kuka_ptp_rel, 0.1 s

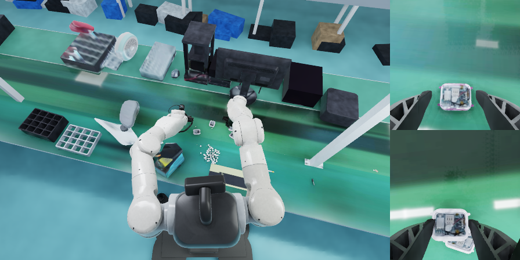R joints 5 -91 80 36 42 50 -28, 541 -232 37, 4 -3 -100, -44 -90 1, 44. L joints 4 -81 39 -46 -132 21 19, 658 76 30, 56 -12 -82, -22 -98 0, 58. Camera -110 26 1211, 49 -2 -87, -7 -100 -2

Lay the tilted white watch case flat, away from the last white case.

R: PTP_REL {A1 0.20, A2 0.08, A3 0.39, A4 0.02, A5 -0.22, A6 -0.03, A7 -0.18}
R: GRIP(33.6)
L: PTP_REL {A1 -0.16, A2 0.11, A3 -0.03, A4 -0.23, A5 -0.01, A6 0.00, A7 0.04}
L: GRIP(59.3)
